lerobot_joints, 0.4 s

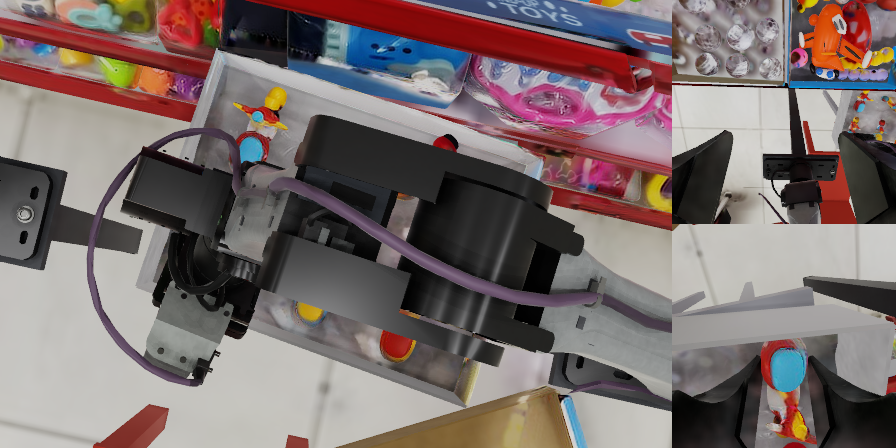R joints 84 146 70 -2 -29 -85, -12 96 47, -47 23 -85, 18 97 16, 37. L joints 12 86 109 -87 5 9, 276 360 538, 45 1 -89, 3 -100 1, 87. Camera -5 5 948, 7 -2 -100, 22 -98 4
{"right_j1.pos": 84.2, "right_j2.pos": 146.0, "right_j3.pos": 70.0, "right_j4.pos": -2.0, "right_j5.pos": -29.2, "right_j6.pos": -84.9, "right_grip.pos": 42, "left_j1.pos": 11.7, "left_j2.pos": 86.4, "left_j3.pos": 109.3, "left_j4.pos": -86.9, "left_j5.pos": 4.8, "left_j6.pos": 9.2, "left_grip.pos": 100}

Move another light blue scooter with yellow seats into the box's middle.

{"right_j1.pos": 84.3, "right_j2.pos": 144.3, "right_j3.pos": 69.1, "right_j4.pos": -1.2, "right_j5.pos": -28.4, "right_j6.pos": -84.3, "right_grip.pos": 63, "left_j1.pos": 11.7, "left_j2.pos": 86.4, "left_j3.pos": 109.3, "left_j4.pos": -86.9, "left_j5.pos": 4.8, "left_j6.pos": 9.2, "left_grip.pos": 100}
